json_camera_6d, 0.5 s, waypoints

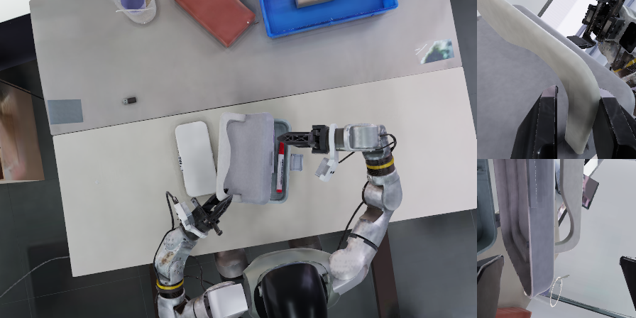R 108 -44 1048, -91 0 41, -41 -5 -91, 65. L -27 85 1091, 68 -71 -19, 48 62 -62, 16. Camera 1327, 0 -4 -100
{"right": {"position": [0.108, -0.044, 1.048], "rotation": [-0.024, 0.999, -0.047, -0.409, -0.053, -0.911], "gripper": 0.065}, "left": {"position": [-0.027, 0.085, 1.091], "rotation": [-0.557, -0.332, -0.761, 0.477, 0.623, -0.621], "gripper": 0.016}}

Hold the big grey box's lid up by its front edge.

{"right": {"position": [0.073, -0.045, 1.068], "rotation": [-0.019, 0.999, -0.037, -0.425, -0.041, -0.904], "gripper": 0.065}, "left": {"position": [-0.033, 0.084, 1.086], "rotation": [-0.573, -0.315, -0.756, 0.472, 0.627, -0.619], "gripper": 0.000}}
